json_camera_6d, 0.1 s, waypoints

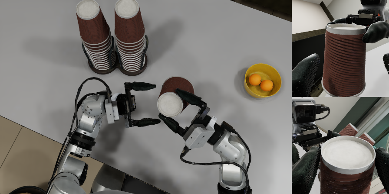R 60 18 707, -81 -57 12, 49 -77 -40, 64. L 19 18 744, 92 -3 -40, 13 97 23, 77. Camera 961, 0 -33 -94
{"right": {"position": [0.060, 0.018, 0.707], "rotation": [-0.320, 0.272, -0.907, 0.487, -0.774, -0.404], "gripper": 0.064}, "left": {"position": [0.019, 0.018, 0.744], "rotation": [-0.378, 0.261, -0.888, 0.129, 0.965, 0.228], "gripper": 0.077}}

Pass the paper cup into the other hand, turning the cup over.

{"right": {"position": [0.061, 0.019, 0.712], "rotation": [-0.421, 0.388, -0.820, 0.395, -0.735, -0.551], "gripper": 0.062}, "left": {"position": [0.006, 0.015, 0.744], "rotation": [-0.339, 0.170, -0.925, 0.090, 0.985, 0.148], "gripper": 0.078}}
